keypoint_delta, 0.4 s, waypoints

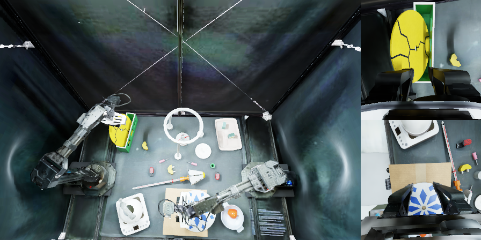R -3 1114 38, -41 91 2, 4 -1 100, 54. L -335 1008 452, 3 98 18, 99 0 -16, 21. Camera 1250, 1 90 43, 100 -1 0

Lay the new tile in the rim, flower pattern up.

R535500564535476435532515380 L550537488546466557591472560
